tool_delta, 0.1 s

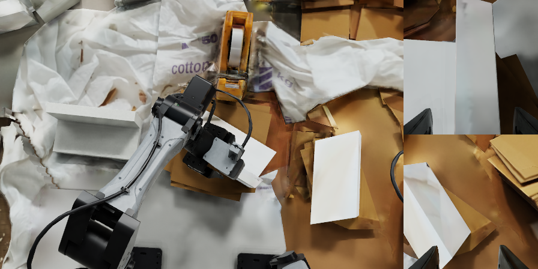R 411 704 -9, 18 92 34, 76 9 -64, 43. L 54 862 87, 57 75 -34, -52 1 -85, 59. Camera 983, 0 98 17, 100 0 0

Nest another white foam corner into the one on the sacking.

R500500500500500500501 L500500500500500500499
